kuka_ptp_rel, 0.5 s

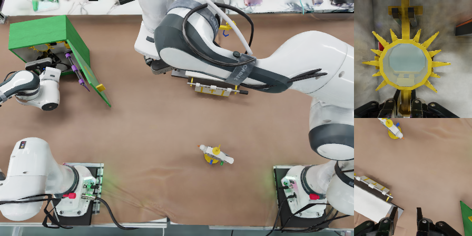R joints 50 30 20 -49 -13 78 -133, 331 67 459, 1 -1 -100, -33 94 -2, 30. L joints 94 81 -62 -124 -155 130 -121, 665 749 98, 96 28 -8, 28 -96 -1, 16. Camera -38 26 1051, 32 2 -95, 0 -100 -2

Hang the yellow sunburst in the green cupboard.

R: GRIP(30.0)
L: PTP_REL {A1 -0.18, A2 0.00, A3 0.01, A4 0.21, A5 -0.06, A6 0.13, A7 -0.22}
L: GRIP(26.8)
